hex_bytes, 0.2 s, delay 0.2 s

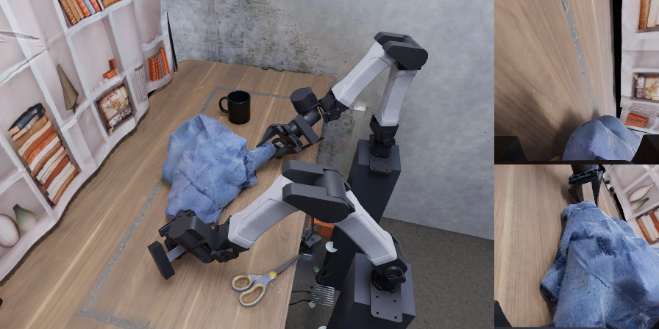R 59 725 833, -74 41 -53, -63 -70 35, 51. L -173 765 596, -63 42 66, -27 -91 31, 37. Camera 807, 0 68 73, 100 0 0

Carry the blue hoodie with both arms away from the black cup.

89D8BB78F8057FF808DBA7E691A77D80C806807FFF
